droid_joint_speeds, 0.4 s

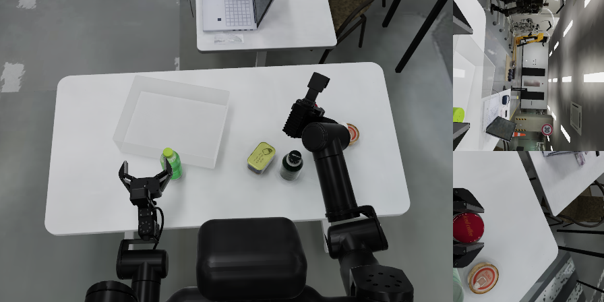R joints -34 -10 12 -75 -57 45 -63, 642 -268 157, 59 -39 -71, -53 -85 2, 43. L joints 18 1 0 -100 2 -13 5, 487 240 178, 100 5 7, 5 -100 1, 107. Camera -20 37 1243, 43 -3 -90, -4 -100 1

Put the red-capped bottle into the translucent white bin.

[-0.16, 0.21, 0.25, -0.17, -0.35, -0.05, -0.65, 0.77, 0.00, 0.00, 0.00, 0.00, 0.00, 0.00, 0.00, 0.00]
